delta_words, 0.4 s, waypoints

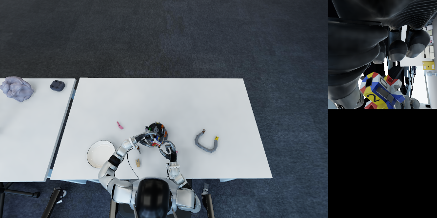R 11 890 249, -71 -68 18, 48 -27 84, 42, tips -38 68 132, -37 123 131, -32 75 77, -47 78 73, -57 81 60. L -31 902 279, 86 -1 -52, 50 -27 82, 51, tips 10 66 135, 8 131 131, 14 81 76, 29 84 75, 42 84 66. Camera 1121, 2 88 48, 100 -2 0

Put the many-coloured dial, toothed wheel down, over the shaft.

R left 10 down 5 away 8 tipnear 1 cw 1 open 3t500500500i500500500 L right 0 close 47t500500500l500500500
